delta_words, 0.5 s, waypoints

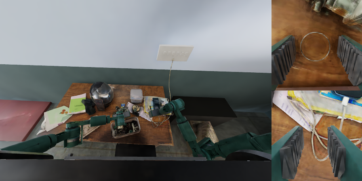R 175 746 311, -5 96 26, 98 0 21, 27. L -130 886 336, -5 97 25, 97 -1 24, 49. Base. Camera 904, 0 79 61, 100 0 0

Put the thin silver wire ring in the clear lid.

R tipaway 0 close 1 L down 3 away 1 tipaway 0 close 1 B500500500
